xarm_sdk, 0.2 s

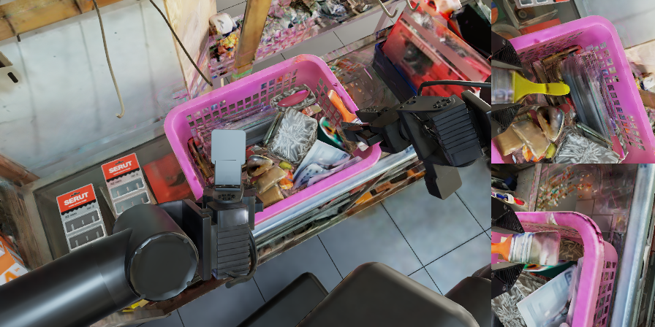R 334 -337 192, 59 -6 -81, -1 100 -7, 35. L 361 -46 187, 42 -27 -87, -58 -81 -3, 44. Camera 179 48 840, 30 -21 -93, -58 -82 0
right.set_servo_cartesian([334.4, -336.9, 191.6, -174.7, 35.7, -176.5])
right.set_gripper_position(289)
left.set_servo_cartesian([360.6, -46.2, 186.7, -178.0, -29.8, -36.6])
left.set_gripper_position(364)

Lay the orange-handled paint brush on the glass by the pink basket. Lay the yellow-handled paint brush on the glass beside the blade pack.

right.set_servo_cartesian([334.3, -337.2, 191.9, -174.7, 35.7, -176.5])
right.set_gripper_position(150)
left.set_servo_cartesian([363.9, -45.9, 188.7, -177.8, -30.3, -36.3])
left.set_gripper_position(215)
